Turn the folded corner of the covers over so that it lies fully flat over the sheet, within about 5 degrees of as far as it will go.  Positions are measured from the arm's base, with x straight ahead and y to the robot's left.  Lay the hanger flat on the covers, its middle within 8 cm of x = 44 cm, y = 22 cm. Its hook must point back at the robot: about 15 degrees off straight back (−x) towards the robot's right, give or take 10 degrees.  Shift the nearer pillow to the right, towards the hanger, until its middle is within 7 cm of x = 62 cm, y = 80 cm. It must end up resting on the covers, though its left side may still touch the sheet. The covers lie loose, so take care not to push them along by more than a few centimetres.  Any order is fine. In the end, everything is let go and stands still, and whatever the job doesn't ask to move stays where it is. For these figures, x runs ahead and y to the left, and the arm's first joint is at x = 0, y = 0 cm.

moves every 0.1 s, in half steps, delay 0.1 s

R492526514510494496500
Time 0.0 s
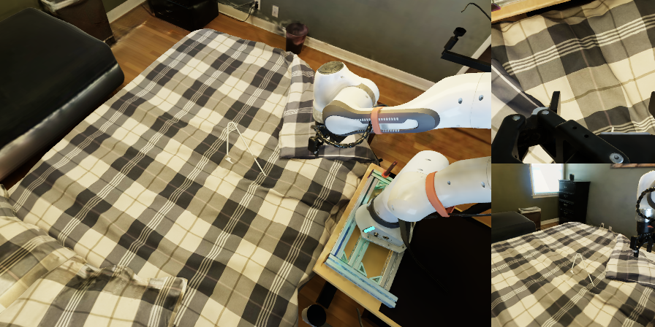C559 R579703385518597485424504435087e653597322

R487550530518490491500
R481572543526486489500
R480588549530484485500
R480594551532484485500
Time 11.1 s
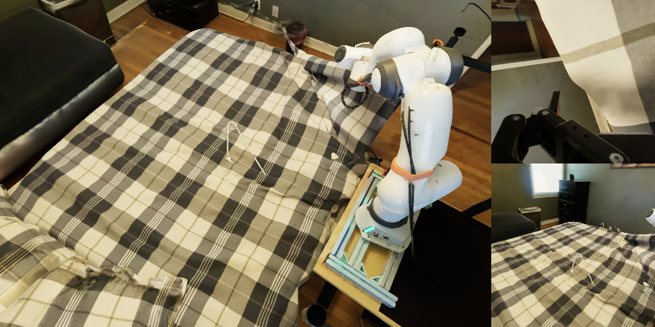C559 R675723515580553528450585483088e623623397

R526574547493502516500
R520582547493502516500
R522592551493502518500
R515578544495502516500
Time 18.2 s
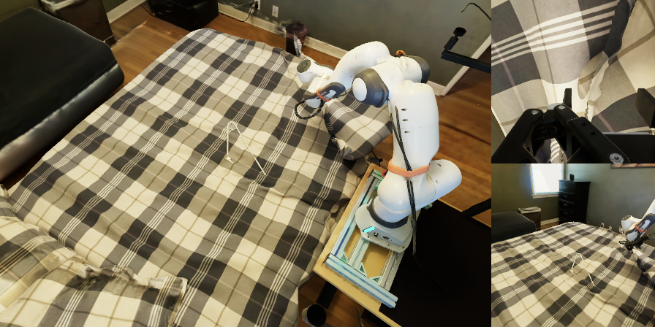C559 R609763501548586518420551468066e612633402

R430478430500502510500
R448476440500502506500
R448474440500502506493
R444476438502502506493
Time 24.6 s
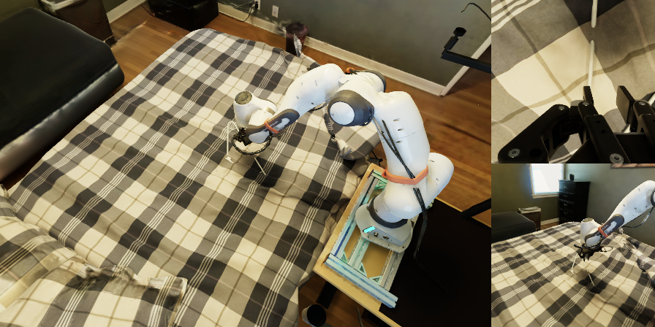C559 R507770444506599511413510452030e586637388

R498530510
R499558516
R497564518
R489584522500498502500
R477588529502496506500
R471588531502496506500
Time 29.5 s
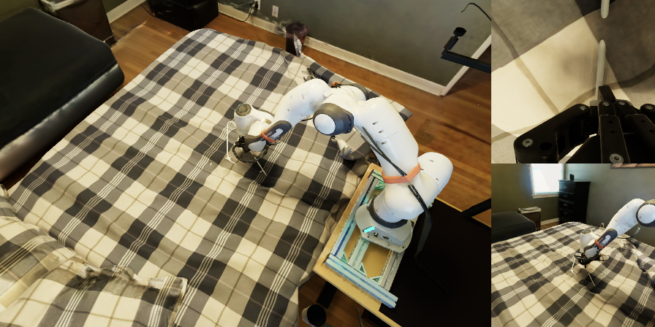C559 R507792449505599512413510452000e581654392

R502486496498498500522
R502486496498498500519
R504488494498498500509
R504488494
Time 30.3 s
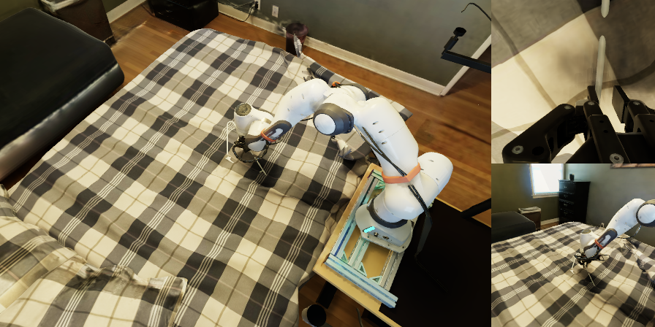C559 R506791449505599512413510451022e581653392

R506492492
R506496492
R506498492
R504500494
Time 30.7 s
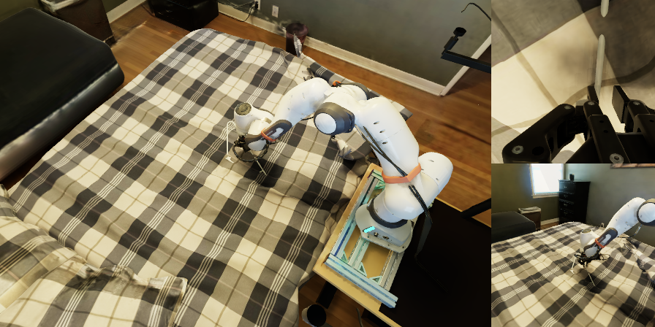C559 R506790449505599512414510451022e581652392

R504500498
hold
hold
hold
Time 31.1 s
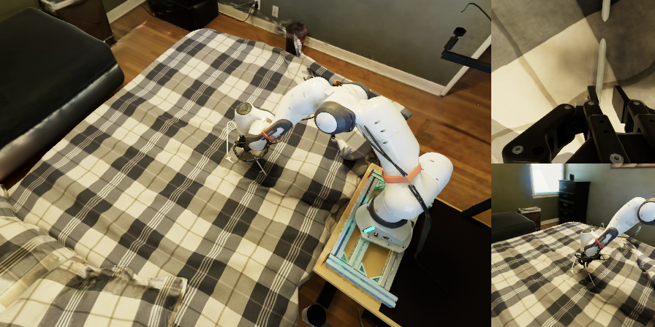C559 R507790449505599511413510451022e581652392

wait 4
R502506504
R506510508
R506512508
R506516508
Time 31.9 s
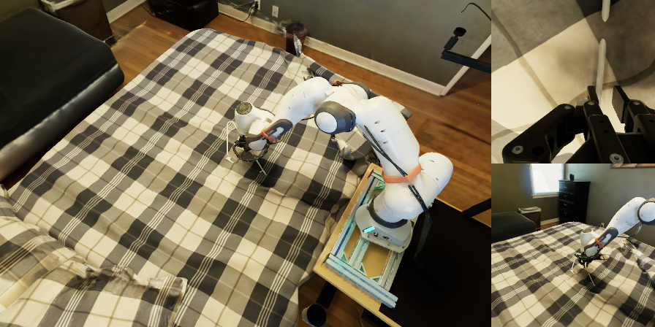C559 R507790449505599511413510451022e581652392

R504520506
R502524506
R500526506
R498528506
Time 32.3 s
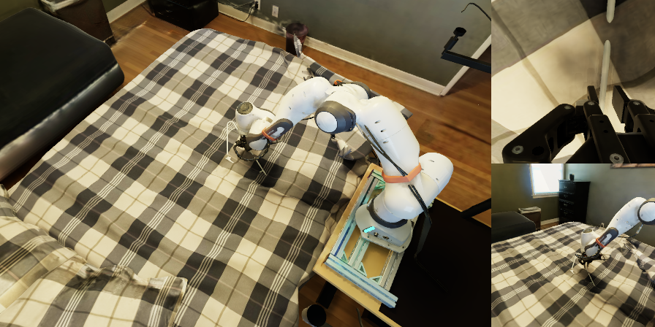C559 R508790449505599511413510451022e582652393

R496528508
R496524510
R494520512
R492518512
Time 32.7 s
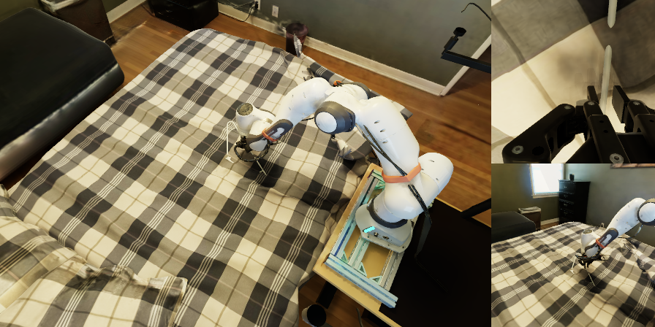C559 R509792448506599510413510451022e582653393

R492518512
R492518512
R492516512
R490514510
R492508508
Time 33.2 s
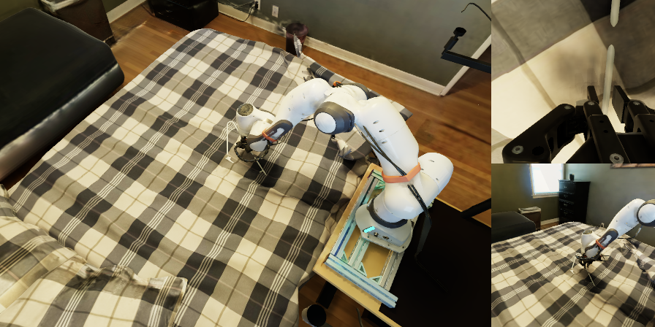C559 R509793449505599510413510451022e582654393

R494506504
R496506502
R498506500
R498506500
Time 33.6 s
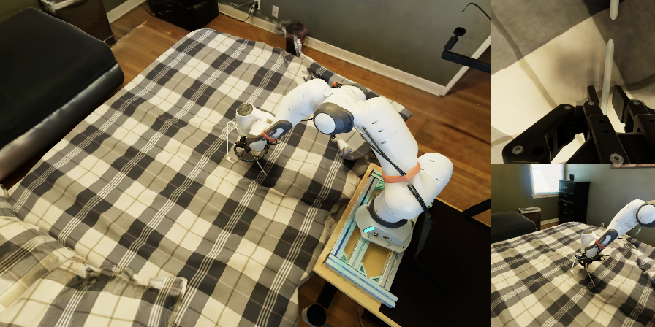C559 R508793450505599511413510451022e581654393

R500506500
R500506500
R500506500
R500506500
R500506500
R500506500
R502506498
R502506498500502500493
R502506498500502500493
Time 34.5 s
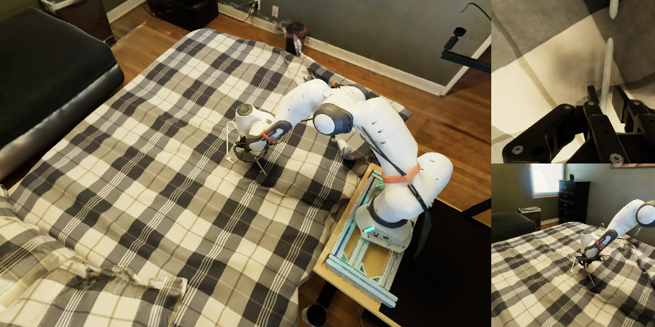C559 R508793450505599511413510451021e581655393

R502506500500502500495
R508506502
R508506502
R508506502
R508506502
R508506502
R508506502
R508506502
R508506502500502500494
R508506502500502500494
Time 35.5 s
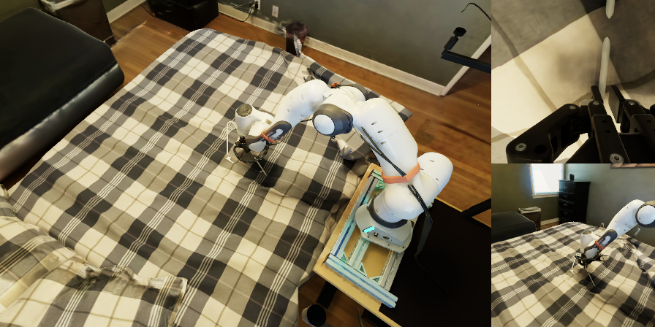C559 R507793450504599512414510451014e581655393

R508506502498502498495
R512506502
R512506502
R512506502
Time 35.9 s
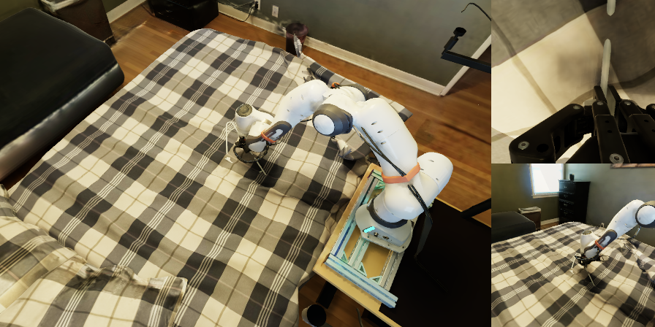C559 R507793450504599512414509451009e581655393

R512506502
R512506502
R512506502
R512506502
R512506502498502498491
R512506502498502498491
R512506502498502498493
R512506502498502498493
R512506502500502498493
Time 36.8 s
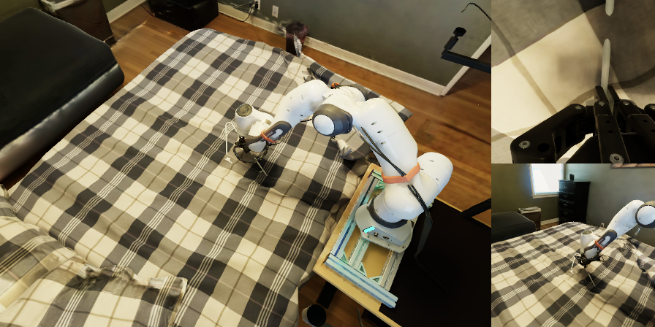C559 R506793449504599512413509451006e581655393

R512506502
R512506502
R512506502
R512506502
R512506502
R512506502
R512506502
R512506502
R512506502
R512506502
R512506502
R512506502
R512506502
R512506502
R512506502
R512506502
R512506502
R512486502
R512466502
R512448502
R512428502
R512408500
R514394494
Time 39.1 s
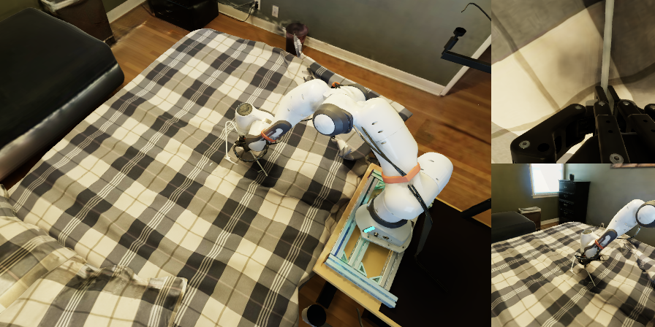C559 R506791451503599512413509451006e581654392

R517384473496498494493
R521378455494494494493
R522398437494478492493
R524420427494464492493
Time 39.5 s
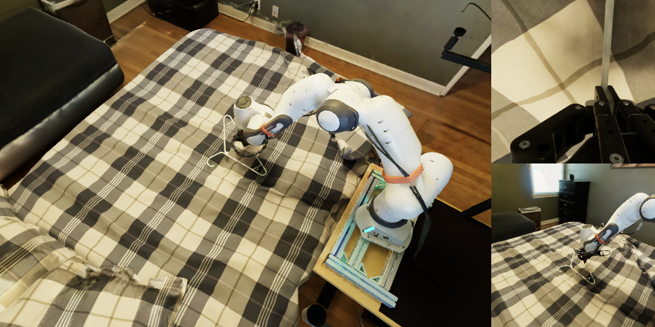C559 R504781452502599513414509450006e582648391

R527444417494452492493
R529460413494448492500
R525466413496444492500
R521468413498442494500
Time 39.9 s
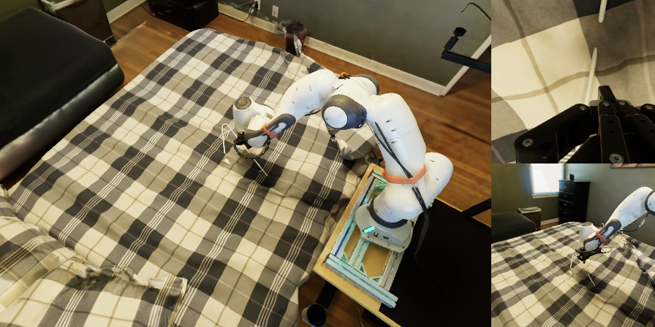C559 R504777442503599510427509433000e584642389

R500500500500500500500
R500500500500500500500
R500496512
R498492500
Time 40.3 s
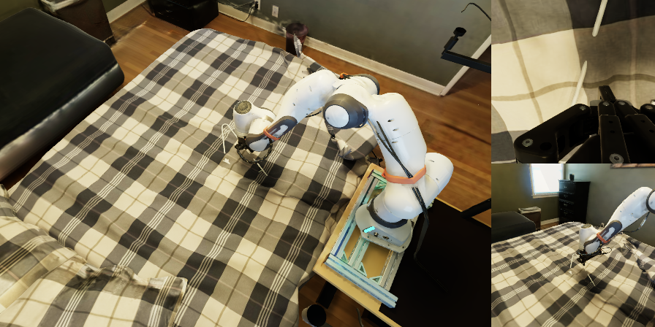C559 R504779438503600509434509425000e584641389

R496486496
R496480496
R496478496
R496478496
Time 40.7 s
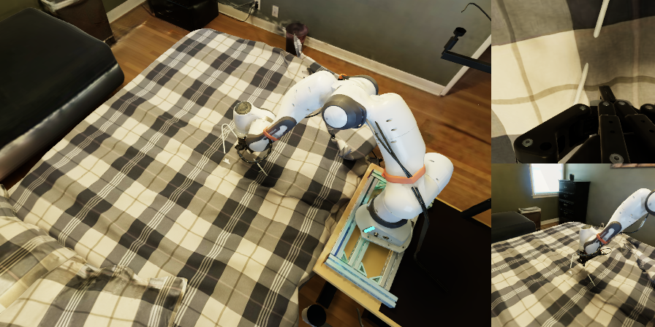C559 R504780438503600509434509426000e584642389

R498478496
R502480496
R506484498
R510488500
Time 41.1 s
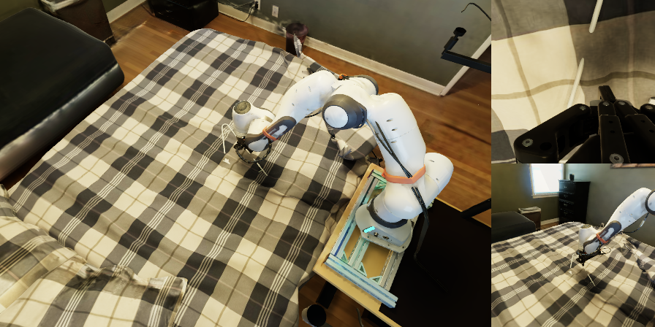C559 R502779438502600509434508425000e584642389

R514492498
R514498496
R514500494
R508500496
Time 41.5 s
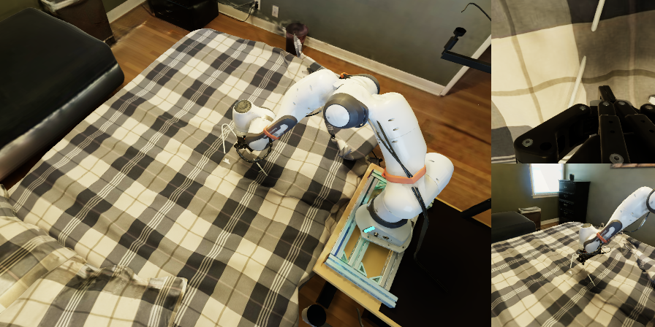C559 R503778439502600510434508425000e584641389

R504500496
hold
hold
hold
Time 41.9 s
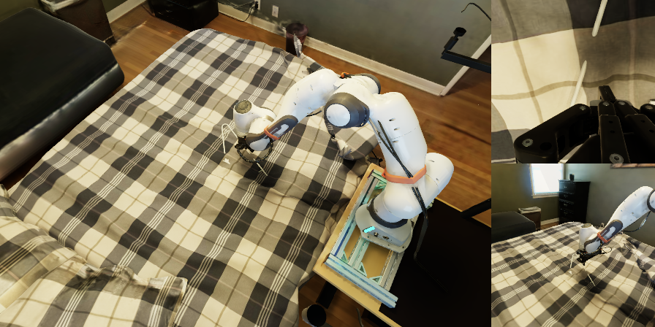C559 R504778438503600509435509425000e585640389

hold
R498514514502512500522
R499526526502520500522
R499538538504528500519
R496550548504530502509
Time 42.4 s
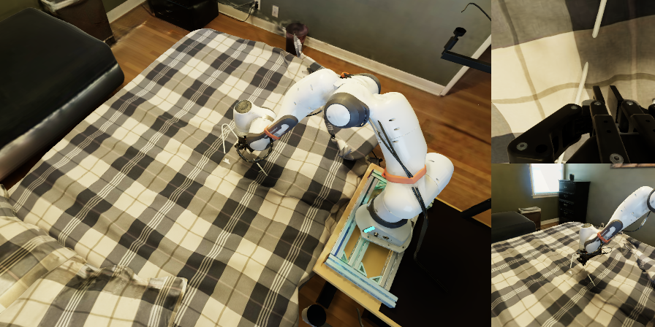C559 R505778439503599510430509429017e584641389

R488560550504532502500
R482564549504530502500
R477556539502524502500
R475554527502516502500
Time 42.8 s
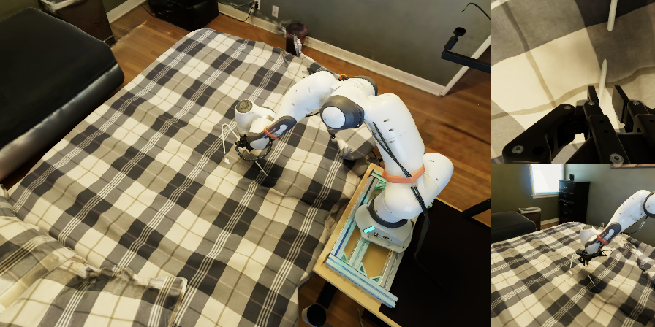C559 R507783445505599511421511440021e583645391

R477548517500510502500
R478540513
R478538511
R480538511
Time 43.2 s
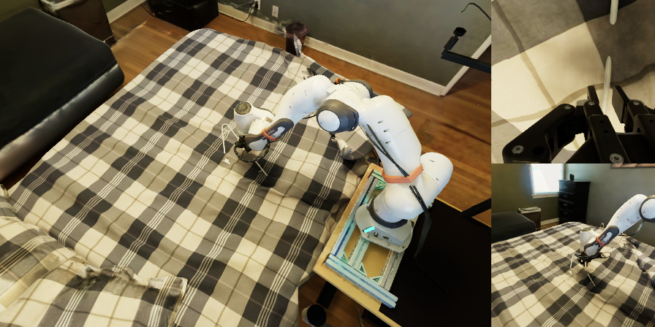C559 R507787446506599511418511443021e582649391

R482534511
R482534509
R482534509
R482532509
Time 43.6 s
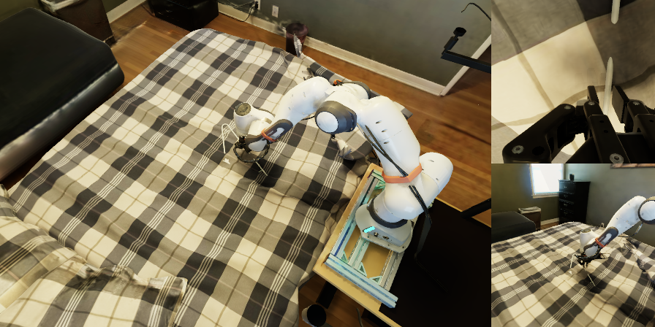C559 R507789447506599511418511444021e581651392

R482532509
R482532509
R480530509
R480528509
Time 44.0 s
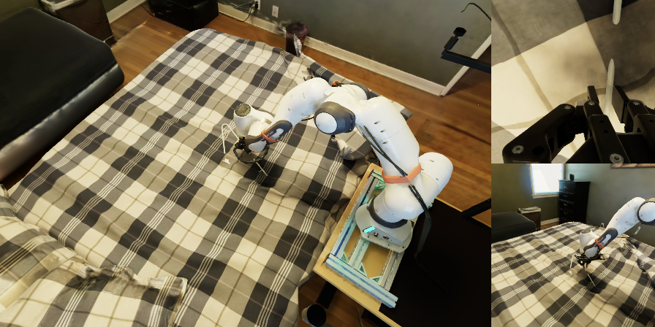C559 R507791447506599511418511444021e581652392

R480524509
R482522509
R482522509
R484520507
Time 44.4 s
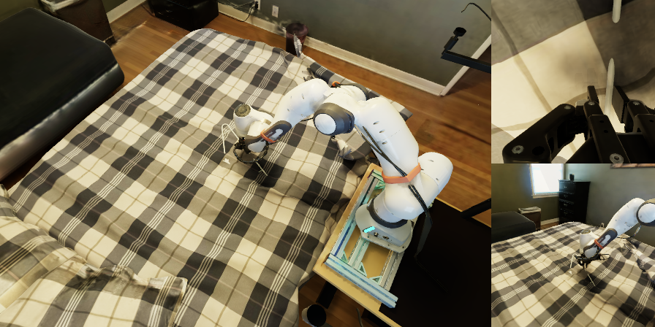C559 R506792447506599511417511445021e580653392

R486516504
R490510504
R494502504
hold
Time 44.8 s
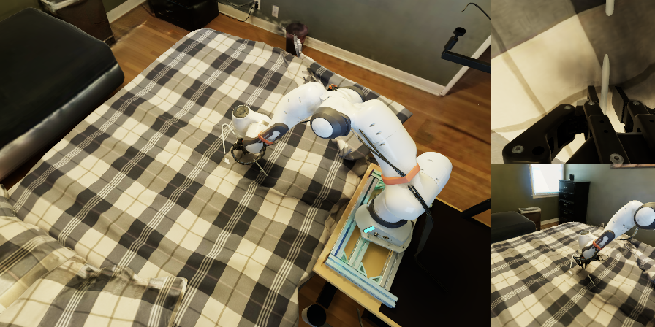C559 R504794448506599511417511446021e579656391

R502502502
R504502500
R504502500
R504502500
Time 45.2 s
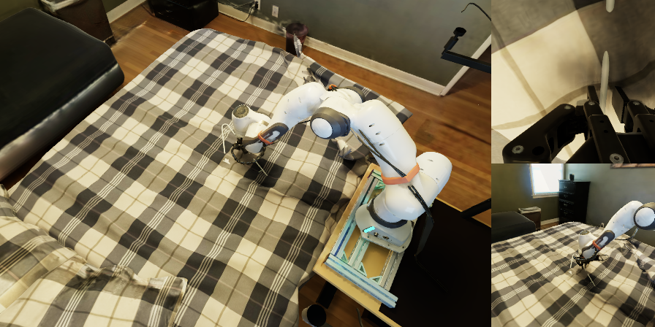C559 R504794448505599511417510445021e579656391

R504502498
R504502498
R504502498
R504502498
R504502496500496500494
R502502496500492500494
R500504492498484498490
R500504490498478496495
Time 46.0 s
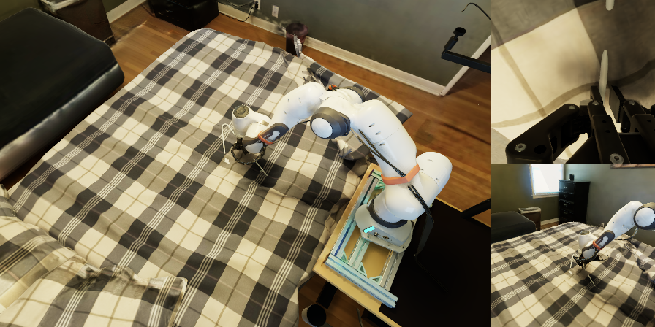C559 R503794448504599512419510443015e579656391

R498504486498474494500
R497504484498470494500
R493506480498466494500
R491506476498464494500
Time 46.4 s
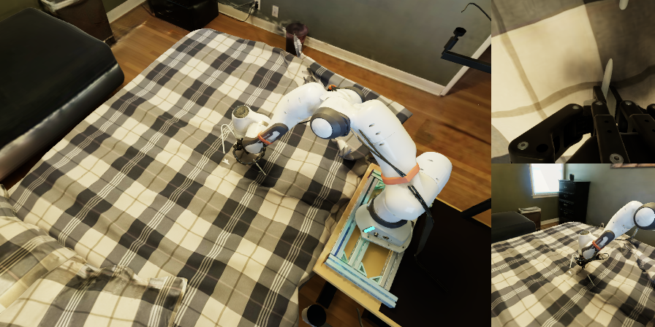C559 R503794448504599511427511433010e579656391

R491506472498464494500
R491506470498464492500
R493506470498462492500
R497506474500462492500
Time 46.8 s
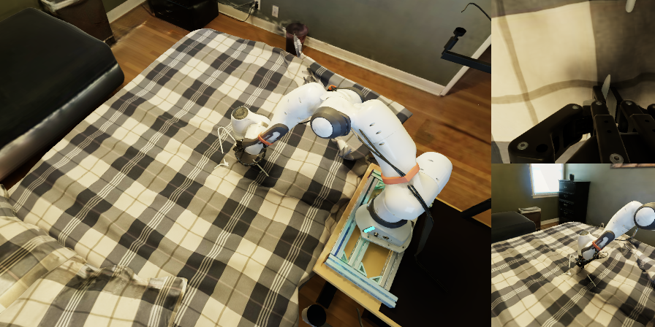C559 R501794445503599511438511422010e579657391

R501506476500460492500
R503506478500460490500
R505506478498462492500
R507504480498466492500
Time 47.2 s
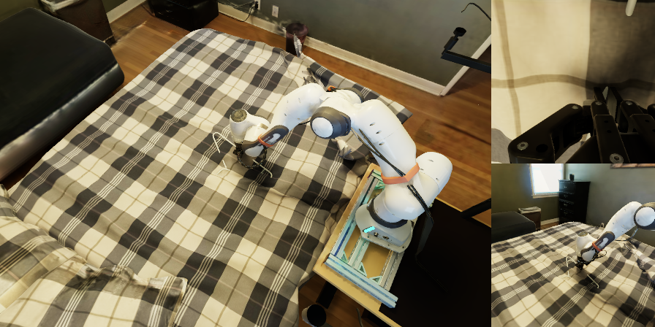C559 R499794443503599511453511412010e579657391

R509504482500476492500
R509504484500486494500
R510504486500492494500
R510504486500494494500
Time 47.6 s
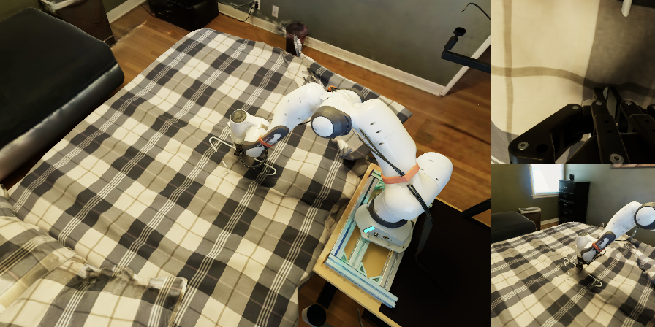C559 R499794442503599512463512408010e579657392

R510504486500496494500
R510504486500496494500
R510504486
R512504486
